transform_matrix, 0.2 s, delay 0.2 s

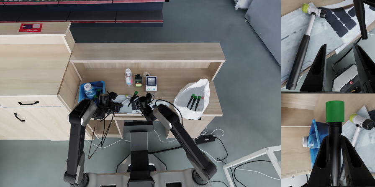R 528 31 133, 84 43 -33, -16 -38 -91, 15. L 463 132 146, 55 -56 -62, -57 -79 21, 36. Camera -114 -12 1153, 55 0 -83, -3 -100 -2
right matrix: 0.521 -0.164 0.838 0.528 -0.817 -0.378 0.435 0.031 0.246 -0.911 -0.331 0.133; gripper: 0.015
left matrix: 0.609 -0.572 0.549 0.463 -0.235 -0.791 -0.564 0.132 0.758 0.215 -0.616 0.146; gripper: 0.036

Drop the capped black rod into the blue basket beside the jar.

right matrix: 0.479 -0.193 0.856 0.523 -0.857 -0.312 0.410 0.056 0.188 -0.930 -0.315 0.130; gripper: 0.000
left matrix: 0.637 -0.515 0.574 0.441 -0.140 -0.809 -0.570 0.119 0.758 0.283 -0.588 0.153
